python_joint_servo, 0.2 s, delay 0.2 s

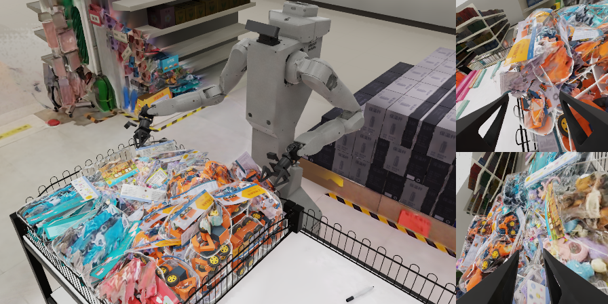R joints 11 -34 -20 90 -64 -54 22, 544 -487 295, 73 49 -47, 3 -71 -70, 40. L joints -45 14 -1 -134 -7 20 -3, 358 236 315, 93 -2 -36, -14 -95 -30, 89. Camera 1569 1067 1482, -62 -55 -56, -67 75 0
right.servo_j([0.186, -0.599, -0.352, 1.574, -1.113, -0.940, 0.384])
right.gripper.move(0.040)
left.servo_j([-0.791, 0.247, -0.017, -2.331, -0.117, 0.355, -0.058])
left.gripper.move(0.089)

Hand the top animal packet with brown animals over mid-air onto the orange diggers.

right.servo_j([0.183, -0.674, -0.304, 1.517, -1.227, -0.929, 0.378])
